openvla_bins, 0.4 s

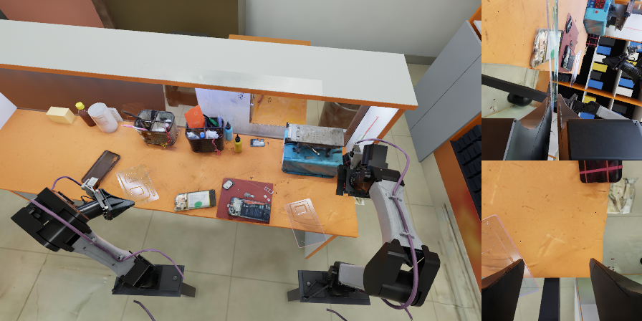R 374 111 887, 6 12 99, 99 11 -7, 65. L -398 152 906, 73 -35 59, 27 -64 -72, 4. Camera 955, -1 -51 -86

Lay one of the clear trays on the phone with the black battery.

128 128 128 128 128 128 188 168 116 132 126 126 126 0
